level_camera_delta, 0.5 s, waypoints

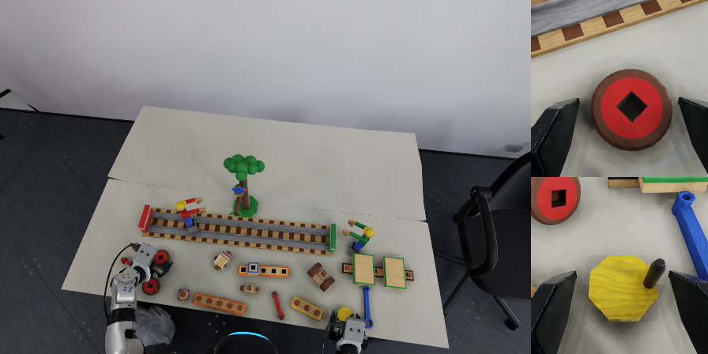R 252 1052 123, 14 50 85, 99 0 -16, 65. L -321 1059 295, 33 70 63, 89 -1 -45, 71. Camera 1073, 1 87 49, 100 -1 0

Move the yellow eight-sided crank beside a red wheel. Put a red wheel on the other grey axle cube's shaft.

R500500500500500500435 L500500500500500500439
